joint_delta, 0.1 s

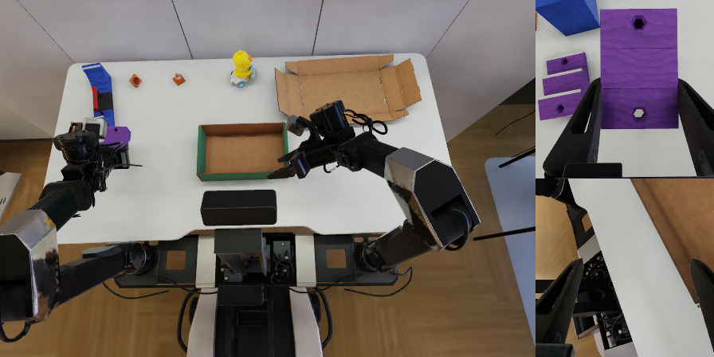R joints 30 97 -51 11 50 -3, 209 -64 127, -7 83 -56, 71 -35 -61, 84. L joints 4 76 -29 -4 4 8, 278 366 102, 71 13 -69, 3 -99 -15, 54. Camera -48 -36 820, 31 0 -95, -1 -100 0

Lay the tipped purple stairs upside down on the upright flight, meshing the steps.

R493469546499494434499 L588528466533459499459
